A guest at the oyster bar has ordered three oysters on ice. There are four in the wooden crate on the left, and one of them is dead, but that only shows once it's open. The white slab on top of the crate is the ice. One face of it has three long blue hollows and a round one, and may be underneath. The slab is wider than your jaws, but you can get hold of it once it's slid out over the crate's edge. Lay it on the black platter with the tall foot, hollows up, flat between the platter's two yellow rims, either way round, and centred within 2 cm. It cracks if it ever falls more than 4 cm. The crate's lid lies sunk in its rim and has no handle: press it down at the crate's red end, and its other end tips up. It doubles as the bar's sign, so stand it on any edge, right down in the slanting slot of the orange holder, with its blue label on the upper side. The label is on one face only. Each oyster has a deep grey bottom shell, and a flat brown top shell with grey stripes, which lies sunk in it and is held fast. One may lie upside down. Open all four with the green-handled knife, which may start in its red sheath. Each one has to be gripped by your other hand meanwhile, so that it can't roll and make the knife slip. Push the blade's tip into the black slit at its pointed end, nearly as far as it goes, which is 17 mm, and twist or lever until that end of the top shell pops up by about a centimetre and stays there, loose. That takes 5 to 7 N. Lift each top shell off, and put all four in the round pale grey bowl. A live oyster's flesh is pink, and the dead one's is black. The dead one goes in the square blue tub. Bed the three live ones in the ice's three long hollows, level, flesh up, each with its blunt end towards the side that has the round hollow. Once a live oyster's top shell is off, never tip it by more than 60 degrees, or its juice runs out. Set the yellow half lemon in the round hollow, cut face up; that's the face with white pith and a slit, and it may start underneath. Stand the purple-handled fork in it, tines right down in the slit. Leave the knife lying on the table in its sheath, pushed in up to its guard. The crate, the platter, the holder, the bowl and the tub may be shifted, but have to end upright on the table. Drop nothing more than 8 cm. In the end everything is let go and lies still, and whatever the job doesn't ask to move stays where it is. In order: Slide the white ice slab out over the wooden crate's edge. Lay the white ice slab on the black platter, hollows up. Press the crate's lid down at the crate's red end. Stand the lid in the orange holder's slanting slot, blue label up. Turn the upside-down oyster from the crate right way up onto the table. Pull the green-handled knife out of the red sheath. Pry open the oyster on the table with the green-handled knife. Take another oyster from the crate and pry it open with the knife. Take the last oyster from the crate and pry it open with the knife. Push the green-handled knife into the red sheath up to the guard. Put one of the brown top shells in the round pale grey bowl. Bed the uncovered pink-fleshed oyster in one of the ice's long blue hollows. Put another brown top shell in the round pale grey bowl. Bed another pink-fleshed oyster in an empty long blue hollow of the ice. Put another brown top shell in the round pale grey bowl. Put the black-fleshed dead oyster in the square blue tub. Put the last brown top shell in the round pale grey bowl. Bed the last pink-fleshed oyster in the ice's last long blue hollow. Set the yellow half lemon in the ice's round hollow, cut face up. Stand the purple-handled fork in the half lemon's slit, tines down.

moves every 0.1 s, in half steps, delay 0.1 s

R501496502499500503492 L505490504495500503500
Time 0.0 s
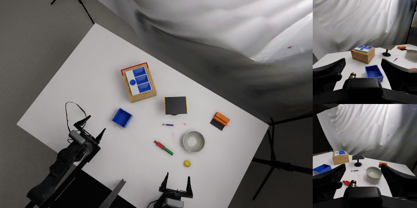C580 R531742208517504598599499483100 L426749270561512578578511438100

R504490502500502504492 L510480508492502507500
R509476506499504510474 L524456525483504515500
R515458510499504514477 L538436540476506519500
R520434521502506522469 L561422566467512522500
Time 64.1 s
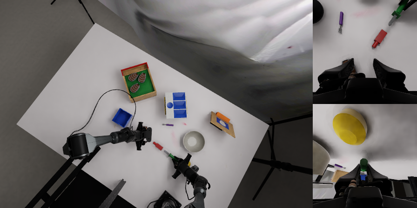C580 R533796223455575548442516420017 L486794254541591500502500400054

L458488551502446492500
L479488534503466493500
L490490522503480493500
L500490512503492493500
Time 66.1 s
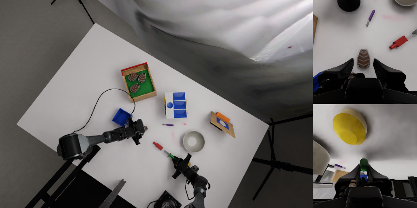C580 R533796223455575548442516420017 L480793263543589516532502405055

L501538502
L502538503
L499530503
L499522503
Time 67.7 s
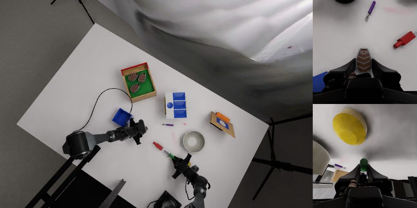C580 R533796223455575548442516420017 L480799263542590515531501405042

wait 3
R495494510499498498490 L500492500
R487488522 L500484500
R473468552500492500490 L499468498
R463452578502488499490 L499450498
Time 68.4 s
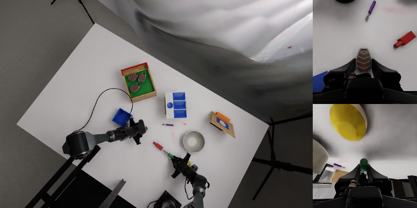C580 R531795224454576546443515419016 L480799263541590515531501405042

R446432608503482501490 L499442503500504500490
R431420621502478503490 L500442507501508502490
R431420617502480503490 L494456513500520504490
R437430604500482504490 L489468516498532508490
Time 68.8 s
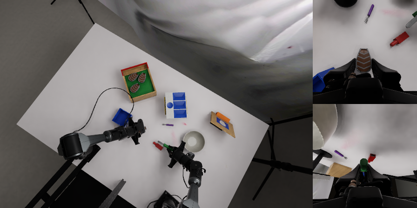C580 R522784242450575543452517414016 L478793263539591513528502404042

R453454573498488504490 L486474515496546505490
R468472547498490504490 L488472512494554501490
R482488525497494502490 L499462505494562490490
R493496511 L508452502493566481490
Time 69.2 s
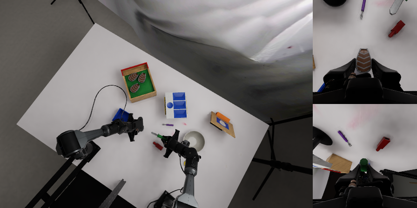C580 R515776253446574539459517410017 L474791266536593501504499400042

R499500505 L519444500494566471490
R499502505 L527438498496562463490
R499502505 L527442498497550464490
R499500505 L527448498499540468490
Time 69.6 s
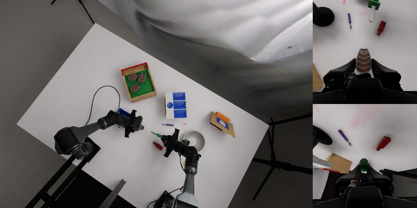C580 R515776254445575538459516410017 L475785268546587484471498404042

L520460498500524477490
L514472496498514485490
R495500503 L511480495498506492490
R489502505 L510482497499504494490
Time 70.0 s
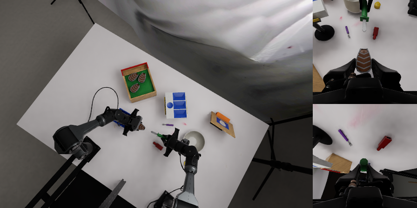C580 R514776255445575538460516410016 L477782268552582478459501409042

R480504510 L510484497
R473504517 L510484497
R473504521 L508486498
R474504523504506500490 L506488499
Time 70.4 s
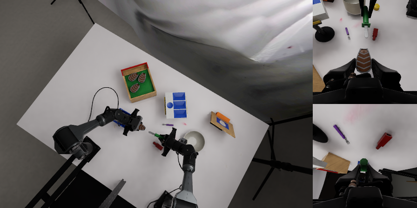C580 R510777255444575535462514409016 L478781268553582477458501409042

R484502519504506500490 L503492498
R493500516503506501490 L502494499
R501502509
R503500510
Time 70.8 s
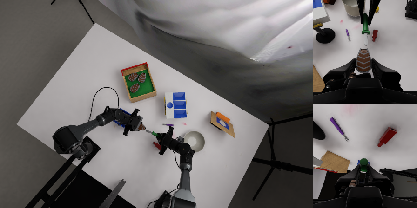C580 R507777257444575536461515409016 L478780268554581476458502409042

R503500510
R503498510
R504498507
R503500505
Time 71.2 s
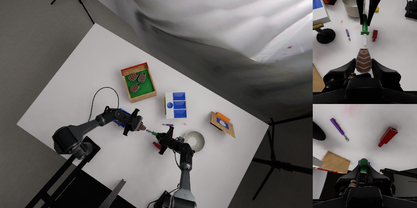C580 R507777257444574537460515410016 L479780268554581477458502409042

hold
hold
hold
hold
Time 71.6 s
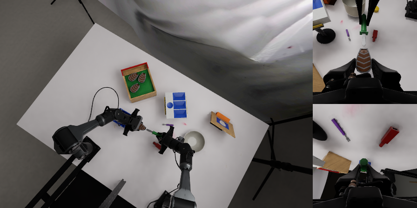C580 R507777258445574538459516410016 L479780268554581477458502409042

hold
R497500499
R494498501497500499490
R489498502495502499490
R486498504492502498490
R491504501493500497490
R496510498495498496490
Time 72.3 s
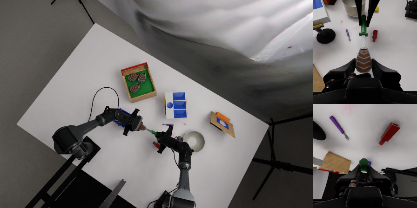C580 R506777259445575537458513410016 L479780268554581477458502409042

R501512497
R501510497
R501506497
hold
